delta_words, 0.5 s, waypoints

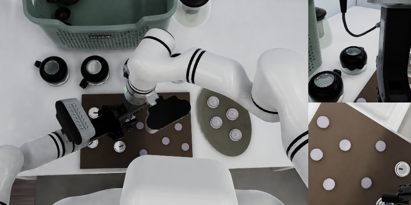R -62 930 203, -19 97 -12, -84 -23 -50, 21. L -66 937 199, 70 58 43, 52 1 -86, 23. Camera 1014, 0 97 24, 100 0 0

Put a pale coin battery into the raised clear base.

R right 6 up 9 away 4 open 4 L right 0 close 6
